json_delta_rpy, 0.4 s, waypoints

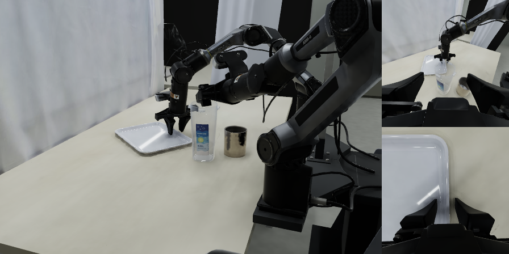R 424 -107 21, 18 -16 -97, -57 -82 4, 40. L 200 107 213, 68 -65 -35, -69 -72 0, 100. Camera -68 944 425, 36 -87 -32, -93 -38 -1

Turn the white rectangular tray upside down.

{"right": {"position": {"x": 5.4, "y": -3.7, "z": -13.9}, "rotation": {"roll": 0.7, "pitch": -0.7, "yaw": -0.8}}, "left": {"position": {"x": 0.5, "y": 0.1, "z": -0.4}, "rotation": {"roll": 0.0, "pitch": -0.4, "yaw": 0.8}}}
